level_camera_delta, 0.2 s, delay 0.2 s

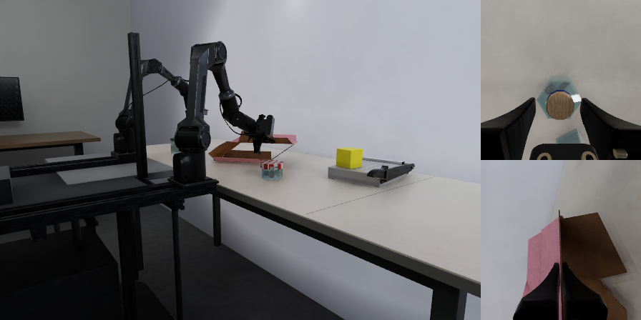R 125 169 1340, 70 43 57, -15 87 -47, 3. L -241 181 1762, 14 98 10, 58 0 -82, 59. Camera 271, 0 18 98, 100 1 0

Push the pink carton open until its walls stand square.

R500500500500500500497 L497470496500500499501
